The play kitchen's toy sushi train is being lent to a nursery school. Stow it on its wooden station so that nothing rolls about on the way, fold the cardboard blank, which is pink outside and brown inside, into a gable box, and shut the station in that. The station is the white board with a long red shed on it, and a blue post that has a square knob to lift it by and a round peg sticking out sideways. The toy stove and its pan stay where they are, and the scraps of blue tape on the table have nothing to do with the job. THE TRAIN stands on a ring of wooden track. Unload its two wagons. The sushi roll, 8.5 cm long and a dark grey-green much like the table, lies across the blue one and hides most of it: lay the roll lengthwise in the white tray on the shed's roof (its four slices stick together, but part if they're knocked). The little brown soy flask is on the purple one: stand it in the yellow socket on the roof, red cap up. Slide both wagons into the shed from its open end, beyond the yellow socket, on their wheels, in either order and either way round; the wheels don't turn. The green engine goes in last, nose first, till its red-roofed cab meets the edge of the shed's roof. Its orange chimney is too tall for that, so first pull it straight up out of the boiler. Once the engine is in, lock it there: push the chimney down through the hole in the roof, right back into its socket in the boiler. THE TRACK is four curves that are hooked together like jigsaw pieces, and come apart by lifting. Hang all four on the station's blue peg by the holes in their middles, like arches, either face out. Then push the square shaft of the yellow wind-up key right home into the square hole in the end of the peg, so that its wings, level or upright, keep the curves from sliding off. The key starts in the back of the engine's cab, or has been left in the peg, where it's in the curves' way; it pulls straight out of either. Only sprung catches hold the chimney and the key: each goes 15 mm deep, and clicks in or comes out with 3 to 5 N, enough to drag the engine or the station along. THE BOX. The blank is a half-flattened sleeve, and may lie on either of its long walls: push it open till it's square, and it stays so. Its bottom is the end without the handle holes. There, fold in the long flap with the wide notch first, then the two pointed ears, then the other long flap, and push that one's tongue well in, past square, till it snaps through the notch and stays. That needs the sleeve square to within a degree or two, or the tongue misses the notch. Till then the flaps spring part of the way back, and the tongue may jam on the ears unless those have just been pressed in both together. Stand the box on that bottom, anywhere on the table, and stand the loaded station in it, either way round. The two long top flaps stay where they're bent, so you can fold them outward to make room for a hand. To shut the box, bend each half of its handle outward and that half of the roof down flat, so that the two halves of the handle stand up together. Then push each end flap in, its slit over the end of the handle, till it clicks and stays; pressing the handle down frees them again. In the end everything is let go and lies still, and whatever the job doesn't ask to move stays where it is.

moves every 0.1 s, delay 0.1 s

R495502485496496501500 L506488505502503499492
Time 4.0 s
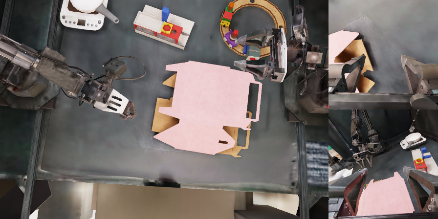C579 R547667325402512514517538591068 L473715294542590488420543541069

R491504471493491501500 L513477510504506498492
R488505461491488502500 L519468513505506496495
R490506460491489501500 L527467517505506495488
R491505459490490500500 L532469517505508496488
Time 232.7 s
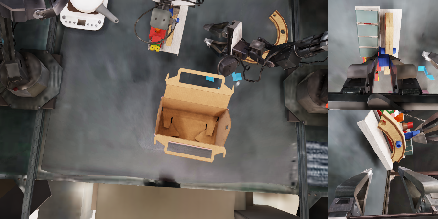C579 R535708356419536547485410541049 L507696367502600503598498479018

R534510497480508490500
R535511498481509489500
R534511497481509489500
R534511497481511489500
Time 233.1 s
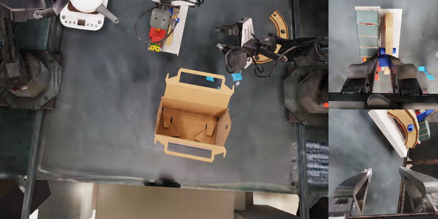C579 R545711354428555542480425564051 L507696367502600503598498479018

R535511497482511488500
R534511496483511487505
R532510498484511487505
R529508498484512487500
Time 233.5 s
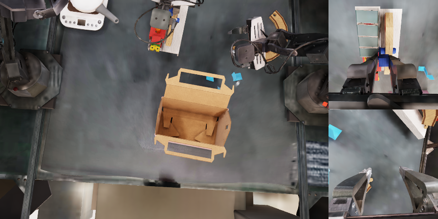C579 R557714352442573536480445581054 L507696367502600503598498479018

R526506499485513488500
R525505499485513487500
R524505499486512487500
R523504500487512486500
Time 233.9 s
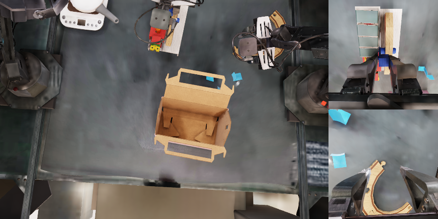C579 R566717350459587527486465592055 L507696367502600503598498479018

R523505500487512485500
R521504500487512485500
R522505499487512484500
R520504499488511484500
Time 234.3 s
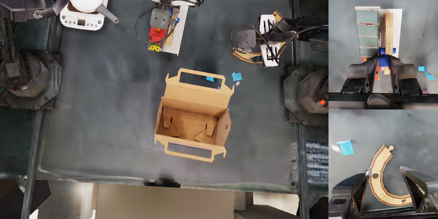C579 R574718348478596516495483598055 L507696367502600503598498479018

R517504500489509485500
R513503500492507489500
R508505502495505492500
R504508503497503495500
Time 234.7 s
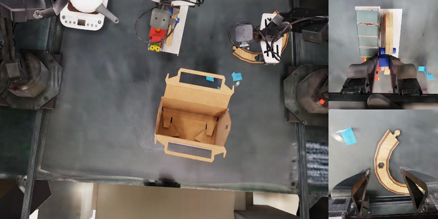C579 R579719347494600505503495600055 L507696367502600503598498479018

R503509503497502496500
R503509503497502497500
R502509503498502497500
R502507504498502498500
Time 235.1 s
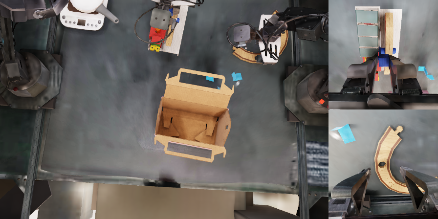C579 R580722347499600502504498600055 L507696367502600503598498479018

R500504504
R500502503
R500501503
R500501502
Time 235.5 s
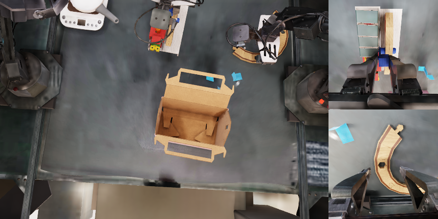C579 R580723347500600501506500600055 L507696367502600503598498479018

R500501503
R500501503
hold
hold
hold
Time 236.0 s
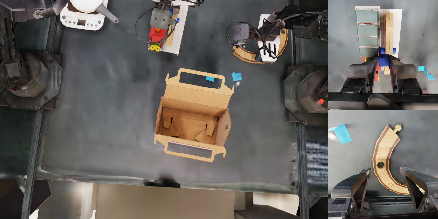C579 R580723348500600500506500600055 L507696367502600503598498479018

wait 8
R502504496501500500500
R505508493502499501500
R506518492
R505525493
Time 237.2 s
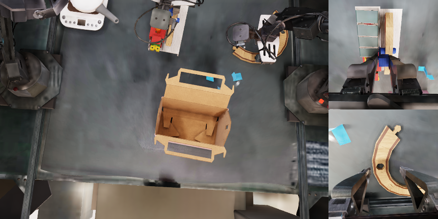C579 R580725348498600502506498600055 L507696367502600503598498479018

R505521493499499498500
R507515492498500497500
R508508491498500497500
R507505492
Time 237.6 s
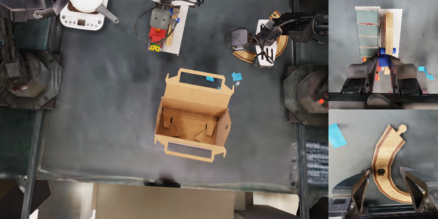C579 R581730348499600502506498600055 L507696367502600503598498479018

R506504493
R505503493
R504503494499499499460
R505503493499499499460
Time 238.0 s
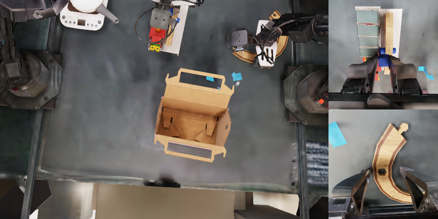C579 R581731347499600501506499600048 L507696367502600503598498479018

R504502496499499499460
R504502496499499499466
R504502496499500499466
R503502496499500499466
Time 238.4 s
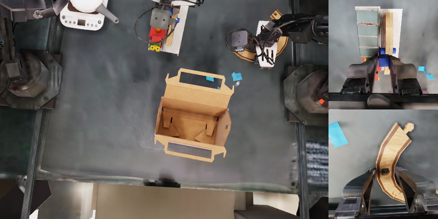C579 R581731347499600502506499600035 L507696367502600503598498479018

R506494495498499498490
R508486494498499497490
R505470496
R499457500500501500490
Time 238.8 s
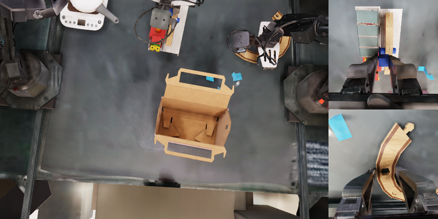C579 R584728345502600499506501600035 L507696367502600503598498479018

R487461506507504507490
R479470511513506513490
R475480512515507517490
R478487509514508518490
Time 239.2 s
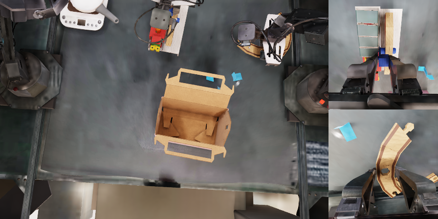C579 R581717346495600508512493599035 L507696367502600503598498479018

R481491507512509518490
R480492506511509519490
R481492506508509519490
R480492506507510520490
